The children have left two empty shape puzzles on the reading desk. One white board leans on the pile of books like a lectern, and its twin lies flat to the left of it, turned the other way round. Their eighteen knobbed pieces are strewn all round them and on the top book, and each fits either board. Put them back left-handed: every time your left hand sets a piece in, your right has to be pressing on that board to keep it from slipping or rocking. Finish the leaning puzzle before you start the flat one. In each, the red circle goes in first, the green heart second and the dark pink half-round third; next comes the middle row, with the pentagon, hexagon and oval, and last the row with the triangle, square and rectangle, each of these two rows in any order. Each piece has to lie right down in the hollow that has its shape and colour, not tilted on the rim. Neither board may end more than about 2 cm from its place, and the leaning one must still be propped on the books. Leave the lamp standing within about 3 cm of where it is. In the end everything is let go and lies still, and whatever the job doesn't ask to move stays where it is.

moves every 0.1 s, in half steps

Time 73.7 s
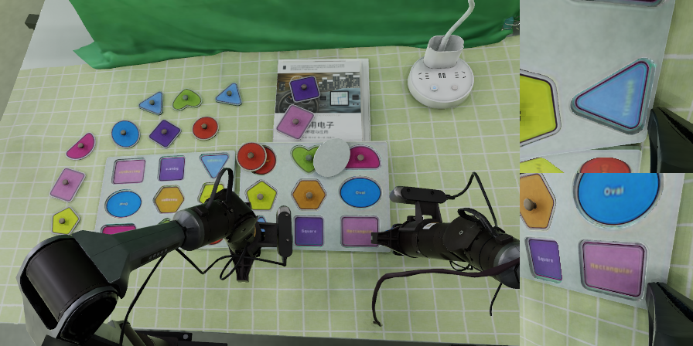C565 R533706306463588528592538503001 L467708302499600501497501400000

R496504493 L502446487
R496504493 L502454487
R496504493 L501472485
R496504493 L499488486
R496504493 L502494487
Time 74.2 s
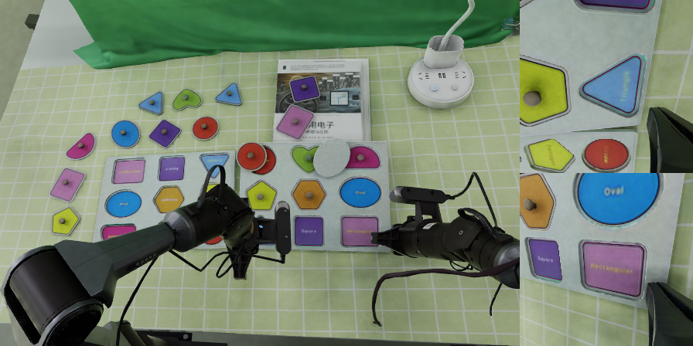C565 R533706306463588528592538503001 L467702302500600502497502400000

R496504493 L502494487
R496504493 L502494487
R496504493 L500496490
R496504493 L500498492
R496504493 L499500494
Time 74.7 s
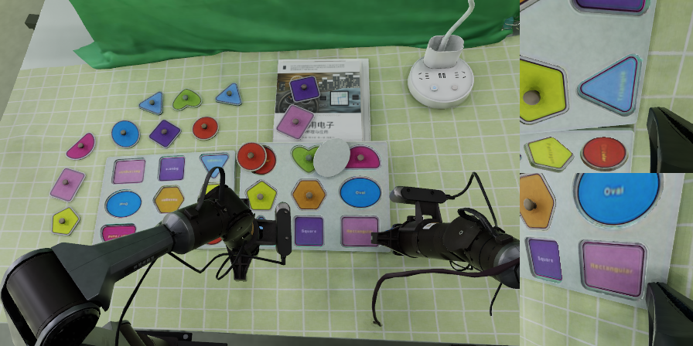C565 R533706306463588528592538503001 L467701301500600502497502400000

R496504493 L499502494
R496504493 L499502496
R496504493 L499502496
R496504493
R496504493
R496504493
R496504493
R496504493
R494496493498496500527 L500478508504492499540
R493488495498496500527 L501454516510486498540
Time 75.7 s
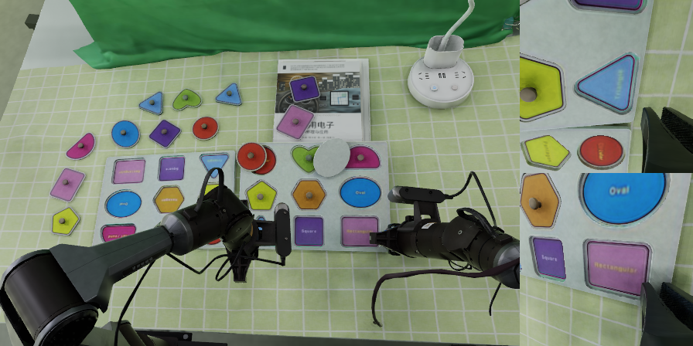C565 R531705306461588527592539504019 L467700300500600502500502400021

R498476492498498498515 L525424544528468486540
R505468493 L549404572546456476540
R502438502504500501500 L576406595550444467540
R500410512511502506500 L597414607550440463524
R511382536517528521500 L613434616543438459509
